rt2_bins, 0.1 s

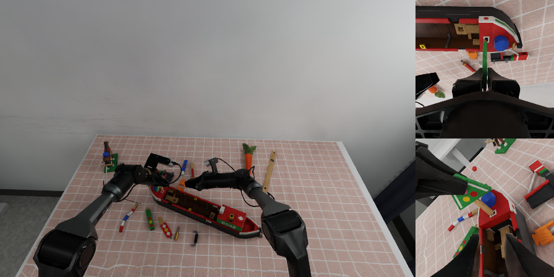R 456 57 127, 10 93 -35, 73 -31 -61, 21. L 457 174 143, 47 -19 -86, 36 93 -1, 6. Camera -43 -37 890, 70 2 -71, 3 -100 0

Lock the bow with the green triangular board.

0 128 128 128 128 128 128 203 128 128 127 128 128 128 255
